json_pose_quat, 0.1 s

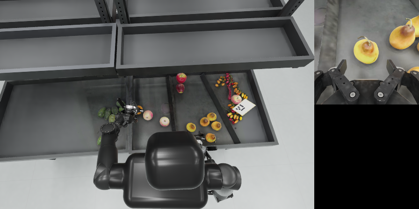R 305 -238 89, 67 0 -74, 0 -100 0, 87. L 484 215 96, 37 -5 -93, 13 99 -1, 57. Camera 23 24 1333, 38 2 -92, 2 -100 -1
{"right": {"position": [0.305, -0.238, 0.089], "rotation": [0.002, -0.933, 0.001, -0.359], "gripper": 0.087}, "left": {"position": [0.484, 0.215, 0.096], "rotation": [0.191, 0.062, 0.980, -0.015], "gripper": 0.057}}

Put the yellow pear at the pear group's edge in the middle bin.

{"right": {"position": [0.306, -0.239, 0.090], "rotation": [0.002, -0.933, 0.000, -0.360]}, "left": {"position": [0.481, 0.215, 0.109], "rotation": [0.190, 0.062, 0.980, -0.014], "gripper": 0.058}}
